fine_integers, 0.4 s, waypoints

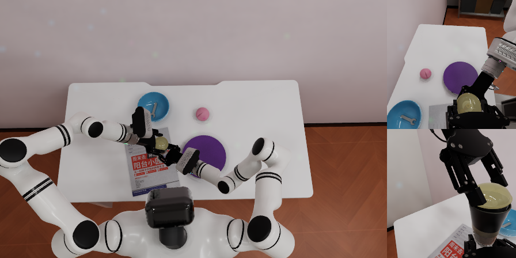R 323 68 175, 48 75 -46, 83 -55 -4, 35. L 324 69 288, 7 -52 -85, -99 -11 -2, 56. Camera 10 -42 1392, 32 -1 -95, -2 -100 1
32319,6849,17521,-20496,-10665,-12201,3457,32410,6861,28767,20223,-18269,5944,5577

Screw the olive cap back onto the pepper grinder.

32366,6850,17633,-20224,-10973,-12043,0,32438,6941,28593,18769,-19436,5592,1488
